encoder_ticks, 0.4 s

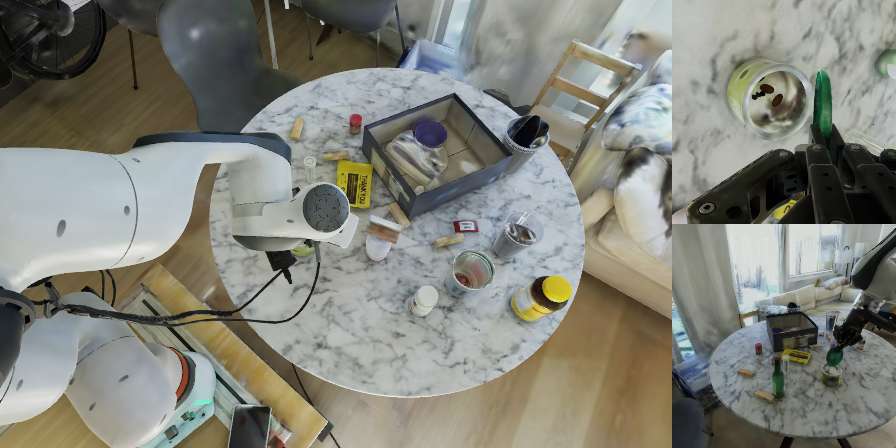R joints -4 -13 -3 -156 45 143 -18, 422 18 155, 19 42 -89, 40 79 46, 8. Camera 161 -306 933, 35 29 -89, 64 -77 0
2006,1903,2013,278,2565,3674,1843,8

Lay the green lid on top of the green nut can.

2009,1899,2010,268,2573,3685,1833,0
